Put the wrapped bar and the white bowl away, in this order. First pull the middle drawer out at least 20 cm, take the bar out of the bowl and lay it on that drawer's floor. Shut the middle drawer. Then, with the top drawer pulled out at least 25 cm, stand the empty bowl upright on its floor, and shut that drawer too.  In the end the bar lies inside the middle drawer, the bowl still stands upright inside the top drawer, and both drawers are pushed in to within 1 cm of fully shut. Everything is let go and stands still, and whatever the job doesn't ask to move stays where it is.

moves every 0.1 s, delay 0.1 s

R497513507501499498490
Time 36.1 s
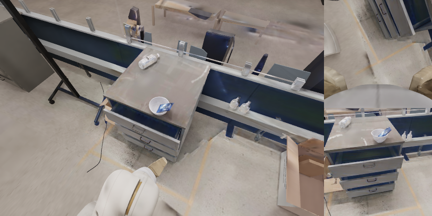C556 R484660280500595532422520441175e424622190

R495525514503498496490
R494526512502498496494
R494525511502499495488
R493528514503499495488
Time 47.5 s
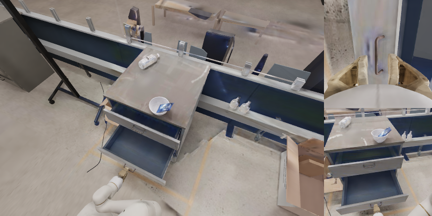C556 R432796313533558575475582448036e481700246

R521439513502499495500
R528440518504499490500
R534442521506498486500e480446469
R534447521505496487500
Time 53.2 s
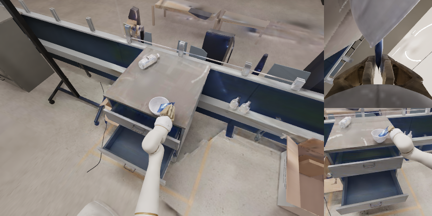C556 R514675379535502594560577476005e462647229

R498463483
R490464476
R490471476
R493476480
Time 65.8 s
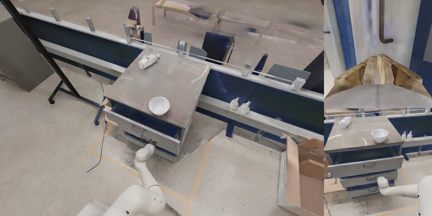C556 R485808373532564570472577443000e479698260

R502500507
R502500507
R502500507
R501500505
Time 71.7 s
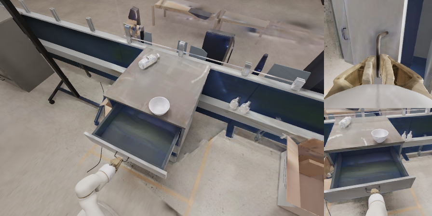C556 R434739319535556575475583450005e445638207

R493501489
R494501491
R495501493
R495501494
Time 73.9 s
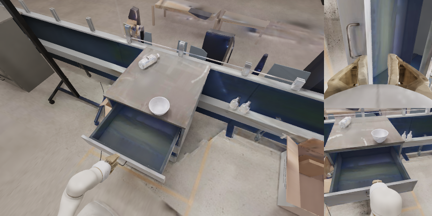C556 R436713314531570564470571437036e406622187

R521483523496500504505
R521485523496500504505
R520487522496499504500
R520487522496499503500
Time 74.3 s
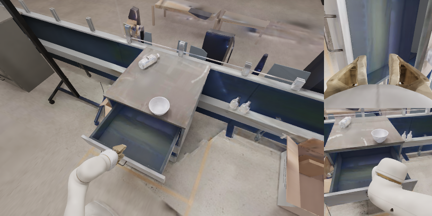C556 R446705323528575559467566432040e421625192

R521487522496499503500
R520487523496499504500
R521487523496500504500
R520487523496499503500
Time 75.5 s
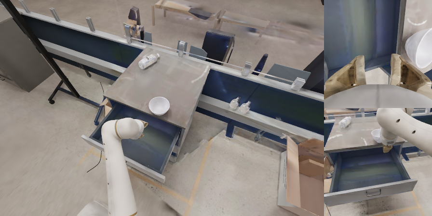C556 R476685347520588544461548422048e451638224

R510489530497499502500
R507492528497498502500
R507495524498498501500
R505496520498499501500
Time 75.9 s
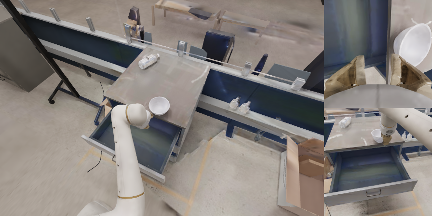C556 R482681357518590540461544419048e453641238

R504497515
R501500511e496496512
R501500508e494494510
R499495508499499500500
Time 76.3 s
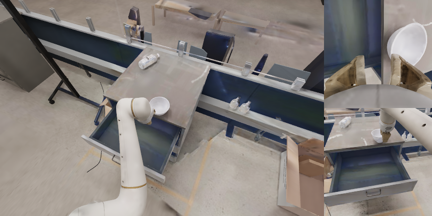C556 R485680362517591538460542418048e453643246

R499496509
R500499508
R501500506
R501500505e495495508
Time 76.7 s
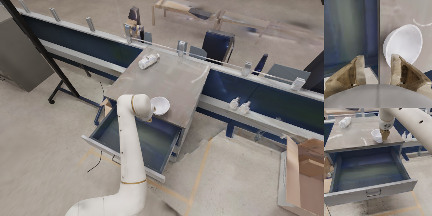C556 R485678364517591538461542418048e453642249

R501500505e494494508
R498497506499499500500
R497498505
R499500503
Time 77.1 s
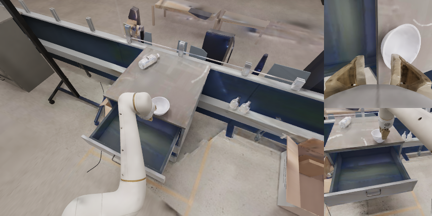C556 R486678366516591537460541418048e451641252

hold
hold
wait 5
R504509508
R507517516
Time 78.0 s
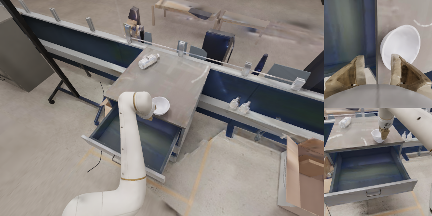C556 R486678367516591537461541418048e452642253

R507525517
R505527515
R506526511
R505526509e500502507
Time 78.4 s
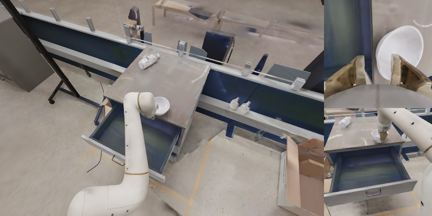C556 R489687373516591538461541417048e453645258

R503516504499501500460e498498504
R499504501499500500460
R498500502500500500467
R501499500501500500486
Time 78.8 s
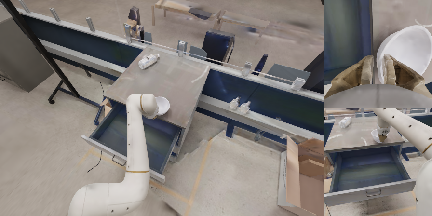C556 R490692374516592537461540417009e453646259

hold
hold
hold
R499490498
R498480497
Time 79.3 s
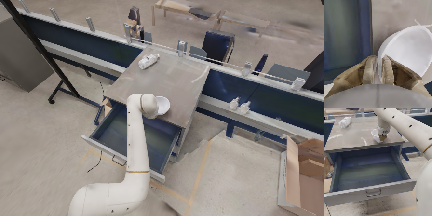C556 R490692374516592537461540417004e453646259

R495472490
R491471484
R491474482
R492479483e490483483
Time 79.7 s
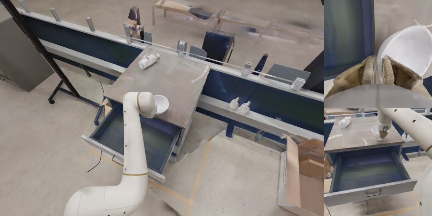C556 R487683370515592537461540417004e451643256

R496488489e493488490
R499492497
R498498501
hold
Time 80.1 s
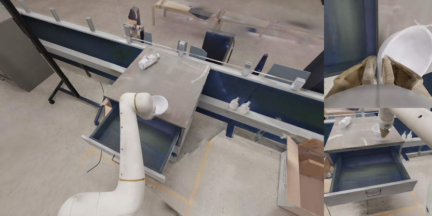C556 R486680366516592537461540417004e449639251

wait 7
R494500487
R488500473
R490496466
R491497465
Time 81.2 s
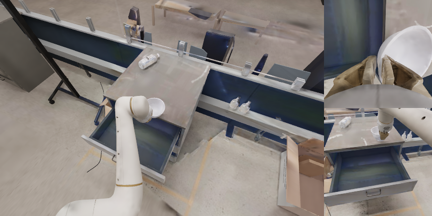C556 R482680361515592537461540417004e448636245

R489501465499501500497
R489502464
R491511470
R493522474
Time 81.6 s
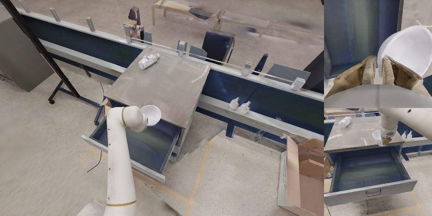C556 R476682348515592536461539417004e445632232

R496526477
R499529485
R502533493
R503536496
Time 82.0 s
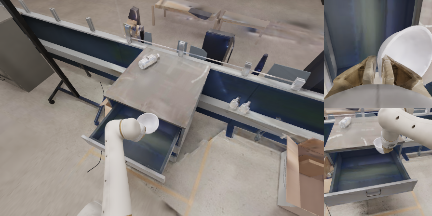C556 R473693342516592537461540417004e444630224

R503538497
R503539498
R503539499
R503539499e504503507
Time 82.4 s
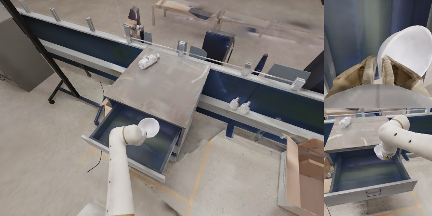C556 R474707342516591537461540417004e446631224

R502539499e505503509
R501538500
R501538502
R501539502
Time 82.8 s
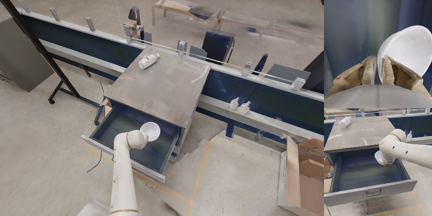C556 R475722343516591537460540418004e448633227

R501539501
R501540501
R501540501
R501539501
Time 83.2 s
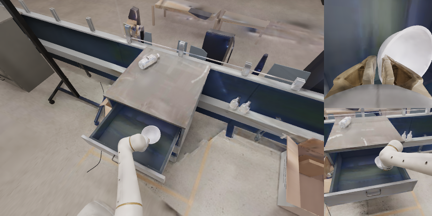C556 R475736344516591537461541418004e451637232

R502532500
R502526499
R501520499
R501517499
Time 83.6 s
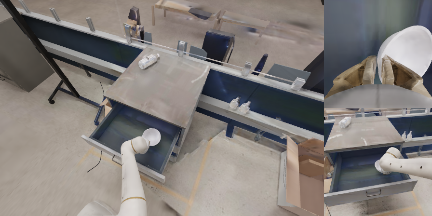C556 R475747344516592537461540417004e454640236

R501511499499500500535
R501506498499500500535
R501503498500501500525
R502503498500501500506
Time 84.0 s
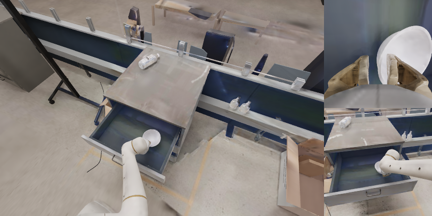C556 R475750345516592537461540417034e455641238

R502502498
R502502498
R502502498
R499491494
R497480490
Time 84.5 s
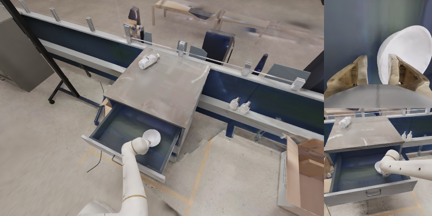C556 R475750344516592537460540417037e454640237

R494466486501500499500
R491458482503501499500
R488455479506502497492
R487456476507503495492
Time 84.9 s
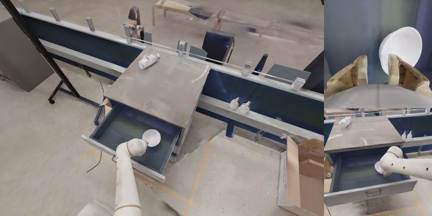C556 R471738338516591539460542419036e449635227

R486457476508503495489
R486458477508502495493
R490466480506502496493
R493473485505502497500
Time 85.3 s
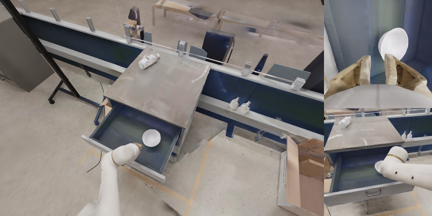C556 R465723330523585547460552425023e438627212

R497486492503501498500
R499495497
R500500499
hold
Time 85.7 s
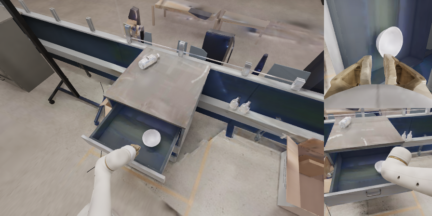C556 R463718327525583550460556427020e432624206

hold
R492500487503502499493
R484501474505503497493
R486498472505503496500
R487497472505503496494
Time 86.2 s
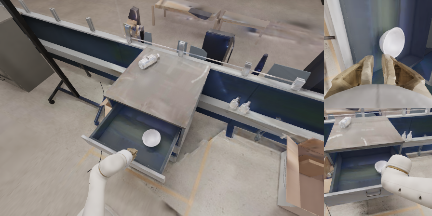C556 R459719321528580553460560431014e427623201

R484499470506503495494
R485499470506503495500
R487507473506503495494
R488515474506503495495
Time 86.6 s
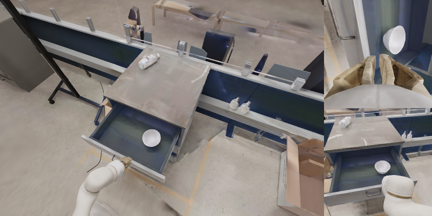C556 R452719310534573559460568438003e415620191

R489517477504502496500
R494523485503501497500
R497531491503500497500
R497535493
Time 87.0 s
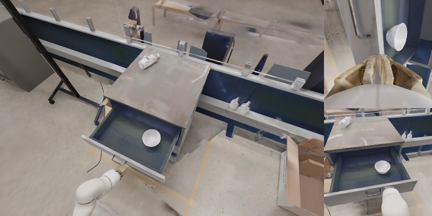C556 R449727303540566563462575445000e410620190

R499537499501499499500
R501538505502499499500
R499536505501499500500
R502525512
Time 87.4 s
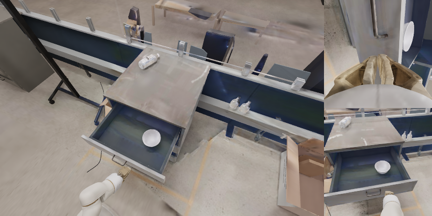C556 R450740303542562566465578448000e423623201

R506516520
R511508528
R512505532
R510502530
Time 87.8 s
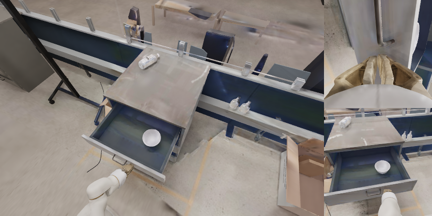C556 R452745309542563565465577447000e433626210

R500500500
R500500500500500500500
R502498501
hold
